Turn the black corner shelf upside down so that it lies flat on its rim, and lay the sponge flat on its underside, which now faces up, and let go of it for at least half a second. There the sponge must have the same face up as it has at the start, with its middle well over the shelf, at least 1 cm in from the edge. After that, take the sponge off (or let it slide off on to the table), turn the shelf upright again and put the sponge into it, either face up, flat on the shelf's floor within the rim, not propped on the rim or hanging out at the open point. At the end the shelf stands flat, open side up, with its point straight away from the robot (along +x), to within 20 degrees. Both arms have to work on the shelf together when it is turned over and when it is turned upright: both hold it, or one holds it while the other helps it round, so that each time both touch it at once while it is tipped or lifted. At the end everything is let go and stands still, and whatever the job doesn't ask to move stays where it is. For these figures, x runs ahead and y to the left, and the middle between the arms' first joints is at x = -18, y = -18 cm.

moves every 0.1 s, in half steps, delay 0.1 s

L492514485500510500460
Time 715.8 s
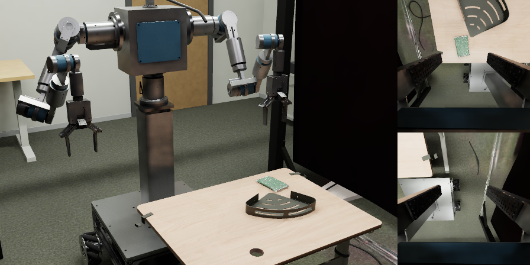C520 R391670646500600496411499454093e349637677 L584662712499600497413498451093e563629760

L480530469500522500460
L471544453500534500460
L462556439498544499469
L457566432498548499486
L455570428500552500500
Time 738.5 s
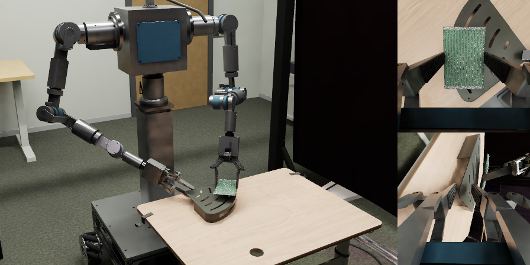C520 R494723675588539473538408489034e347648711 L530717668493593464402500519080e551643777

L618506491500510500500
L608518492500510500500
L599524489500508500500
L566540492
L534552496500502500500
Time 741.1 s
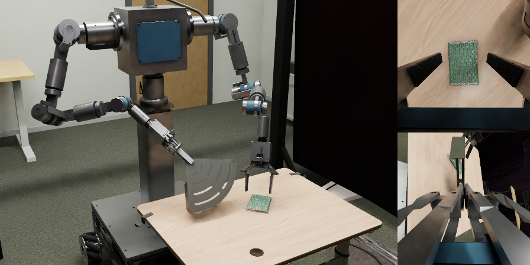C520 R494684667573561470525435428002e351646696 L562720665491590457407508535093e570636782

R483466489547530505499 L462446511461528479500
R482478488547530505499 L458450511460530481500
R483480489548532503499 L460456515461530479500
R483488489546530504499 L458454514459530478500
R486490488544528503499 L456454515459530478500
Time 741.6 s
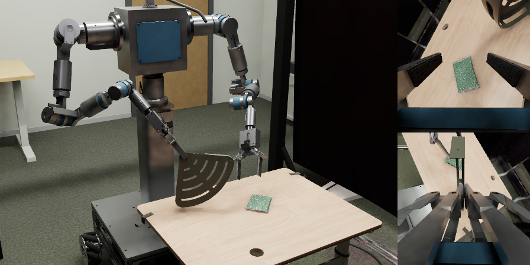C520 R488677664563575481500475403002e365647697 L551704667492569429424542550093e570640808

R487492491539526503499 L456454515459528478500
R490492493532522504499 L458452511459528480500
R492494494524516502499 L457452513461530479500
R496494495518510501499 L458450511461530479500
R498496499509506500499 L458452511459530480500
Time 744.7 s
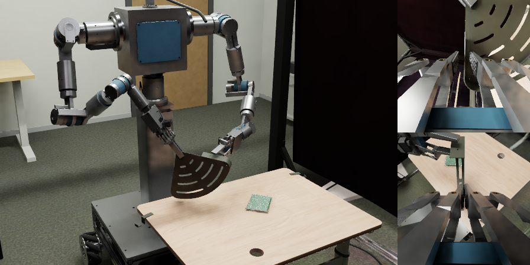C520 R485675662558581493478508403002e376646696 L516675659450502413485598511014e565642810

hold
hold
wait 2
R501500494505494503499 L504502497505496503499
R503500486512490507499 L506506497512492504499
R509498475522484510499 L507510495522484510499
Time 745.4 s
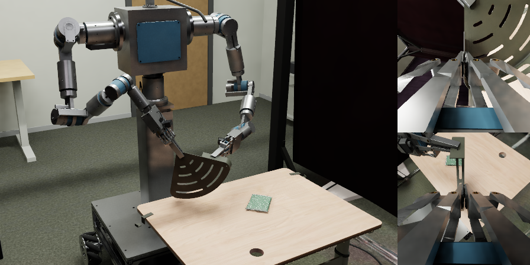C520 R486675661557582497480511403002e378644692 L516676659452505412484598514002e565643811

R514496469528480511499 L510514494529478513499
R518494467530478512499 L511516497530478512499
R518498467529478513499 L510514498530480512499
R513496475520484509499 L507510499522486510499
R511496483513490505499 L505508498515490506499
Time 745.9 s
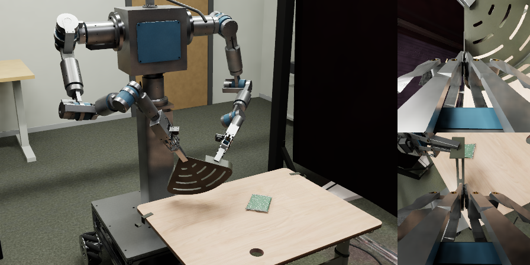C520 R489676654546585527495533406002e393632673 L519679658466522409470590533002e562643816

R506500492507496504499 L503504499508494502499
hold
hold
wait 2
R498498499500500500540
R498496499500500500540
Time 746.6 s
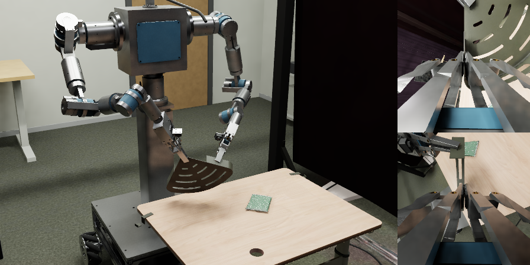C520 R490676652543584534497539408006e397627668 L520680658470528409466587537002e562643816

R489480492498500499540
R479462484498500499525
R465446472500500500512 L505512503509494505499
R453432466500498500505 L510524507516488509499
R439440458 L518540514527482512499
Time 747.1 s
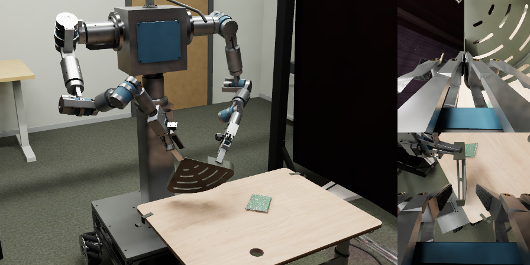C520 R486668649543584534497539408054e396625665 L521681658472530409465585539002e562643816

R430450453 L523550517537476515499
R432468457 L525556518541472517499
R440482463 L524558519542470518499
R453490473 L525558520542470518499
R463494480 L525558520542470518499
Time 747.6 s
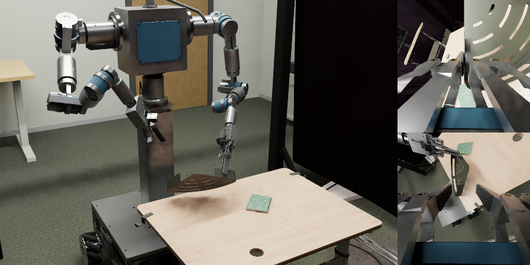C520 R469657638542584534497539408055e388621657 L527695663486557419442562553002e557645813

R481498490 L524556519542470518499
R496500498 L525554518542470518499
L525552520542470518499
Re510502507 L524550519542470518499
Re510504507 L521550516539474516499
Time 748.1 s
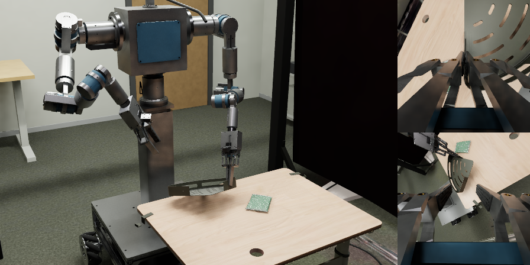C520 R464656635543584534497539408055e385621656 L534712670494585448416524549002e550647794

L519550515534476516499
L517548511527480512499
L511548508522484510499
L507538504512492507499
L503528499
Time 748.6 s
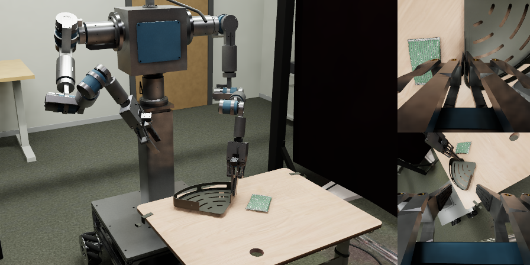C520 R464655635543584534498539408055e386621656 L538726673491595471406501535002e548643778

L499516502
hold
hold
hold
L500500500501500498540
L500498500501500498540
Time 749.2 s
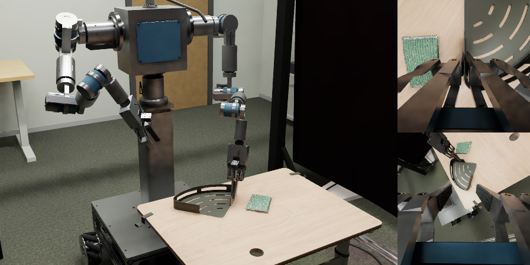C520 R464655635543584534498539408055e386621656 L538728673490595471406500534007e549643777

L502472501500500500540
L503448504500500500540
L536438505499498502540
L567434506497496501537
L595474501496494500520
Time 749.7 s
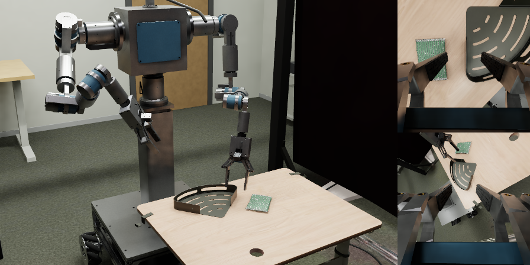C520 R464655635543584534498539408055e386621656 L542717674489595470406500533079e551642777

L612516499495494502508
L592536493495494502500
L568546487495496502500
L531546485
L505540482
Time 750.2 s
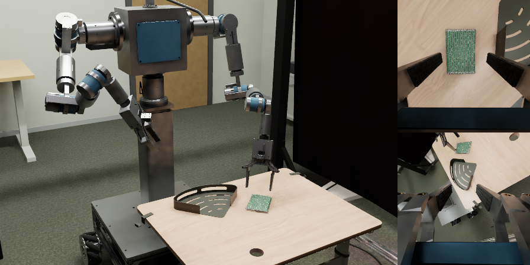C520 R464655635543584534498539408055e386621656 L565723672489593465405500530092e561640780

L498522490
L498504499
hold
hold
hold
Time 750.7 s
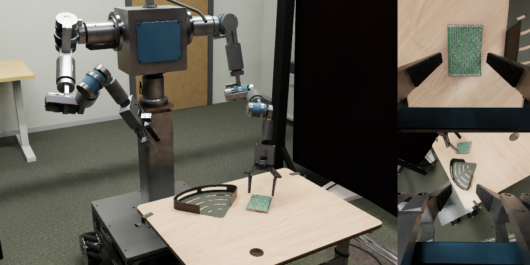C520 R464655635543584534498539408055e386621656 L566727671490593466404500529092e561639778

hold
L499512497
L497522494
L496524491
L497524489
L498522490
L498518492
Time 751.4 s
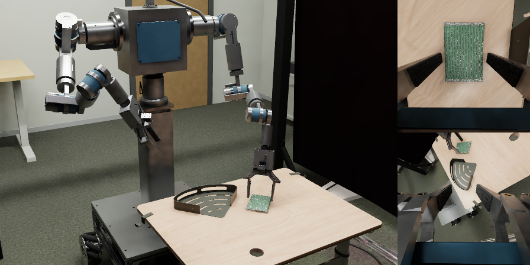C520 R464655635543584534498539408055e386621656 L565733669489593465404500529092e560639776

L497512494
L498508495
L499504497
hold
hold
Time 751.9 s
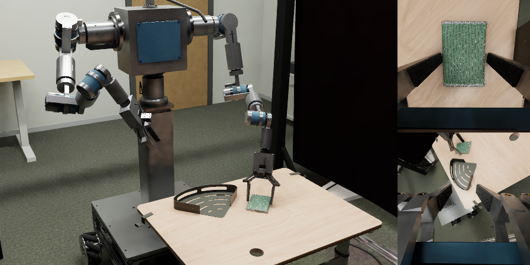C520 R464655635543584534498539408055e386621656 L565735667489593465404500529093e559639774

hold
L500496500503500499481
L500492500503500499481
L500486500500500500486
L497480501500502500494
L495458504500502500494
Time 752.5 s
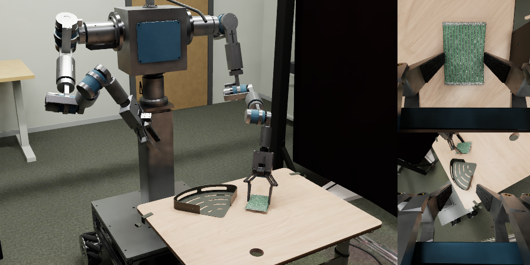C520 R464655635543584534498539408055e386621656 L564733667489593466405500530080e559638773

L495440502500502500494
L459438505500512500504
L422440506500522500500
L393468509500530500500
L380494508500534500500
